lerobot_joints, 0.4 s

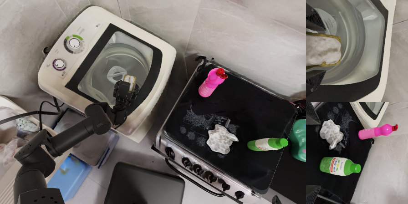R joints 32 -24 -80 -153 -19 73 79, 268 -445 246, 77 29 -57, 36 -93 1, 108. L joints -24 44 -45 -103 66 24 52, 565 252 -20, 82 15 -56, 9 -99 -13, 79. Camera 246 20 899, 27 8 -96, 28 -96 0
{"right_j1.pos": 31.6, "right_j2.pos": -23.6, "right_j3.pos": -79.8, "right_j4.pos": -152.9, "right_j5.pos": -18.7, "right_j6.pos": 73.5, "right_j7.pos": 78.6, "right_grip.pos": 100, "left_j1.pos": -24.4, "left_j2.pos": 44.5, "left_j3.pos": -45.5, "left_j4.pos": -102.9, "left_j5.pos": 65.9, "left_j6.pos": 24.4, "left_j7.pos": 51.5, "left_grip.pos": 73}

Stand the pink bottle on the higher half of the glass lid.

{"right_j1.pos": 31.6, "right_j2.pos": -23.6, "right_j3.pos": -79.8, "right_j4.pos": -152.9, "right_j5.pos": -18.7, "right_j6.pos": 73.5, "right_j7.pos": 78.6, "right_grip.pos": 100, "left_j1.pos": -24.7, "left_j2.pos": 44.6, "left_j3.pos": -45.3, "left_j4.pos": -103.0, "left_j5.pos": 66.1, "left_j6.pos": 24.6, "left_j7.pos": 51.4, "left_grip.pos": 100}
